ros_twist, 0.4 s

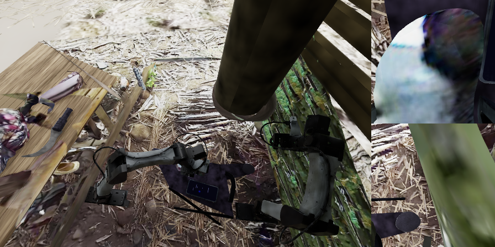R 271 -436 703, 47 3 -88, 3 -100 -2, 98. L 185 -47 490, 11 -26 -96, -98 15 -15, 80. Camera -94 -20 1378, 52 4 -85, 10 -99 2

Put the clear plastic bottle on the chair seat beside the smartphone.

right_twist: {linear: {x: 0.000, y: 0.000, z: 0.000}, angular: {x: 0.00, y: 0.00, z: 0.00}}
right_gripper: {position: 0.098}
left_twist: {linear: {x: 0.009, y: -0.014, z: -0.073}, angular: {x: -0.02, y: 0.00, z: -0.05}}
left_gripper: {position: 0.039}
